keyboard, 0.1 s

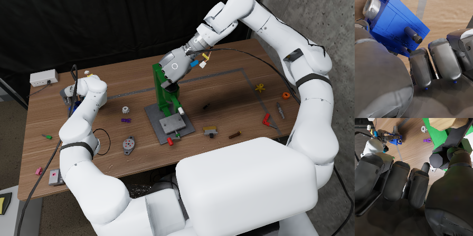R -28 637 583, -25 82 52, 90 -1 45, 38, tips -65 -138 233, -61 -187 234, -30 -144 134, -9 -147 131, 10 -154 122. L -497 927 667, -8 95 -29, -95 2 31, 75, tips -70 126 225, -73 220 225, -30 153 127, -9 155 124, 10 161 115. Camera 993, 0 84 54, 100 0 0

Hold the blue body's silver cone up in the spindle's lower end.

R> z2 L> d19 r8 s6 i3 e2 l3 x43
